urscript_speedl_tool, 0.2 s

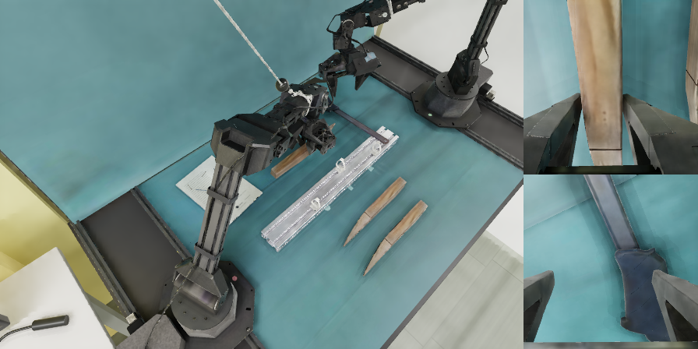R 250 696 778, 16 98 -14, -95 11 -28, 65. L 126 748 596, 0 100 0, -65 -1 76, 26. Camera 792, 0 83 56, 100 0 0

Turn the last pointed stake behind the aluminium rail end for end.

speedl(in_tool([-0.061, 0.033, -0.004, -0.05, 0.02, -0.16]), a=5) # right
rq_move(1) # right
speedl(in_tool([0.000, 0.001, 0.023, 0.00, 0.00, 0.00]), a=5) # left
rq_move(255) # left
